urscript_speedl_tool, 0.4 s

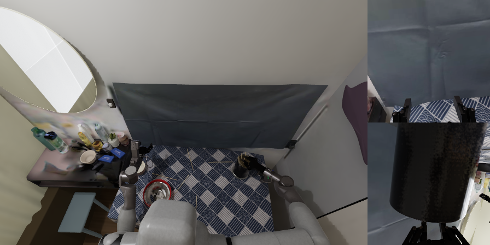R 365 982 540, -67 16 72, -71 16 -69, 20. L -288 940 639, 13 26 96, 99 1 -14, 70. Camera 1183, -2 75 66, 100 3 0

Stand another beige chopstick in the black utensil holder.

speedl(in_tool([-0.070, 0.016, -0.003, 0.06, 0.17, 0.11]), a=5) # right
rq_move(176) # right
speedl(in_tool([0.000, 0.000, 0.000, 0.00, 0.00, 0.00]), a=5) # left
rq_move(0) # left
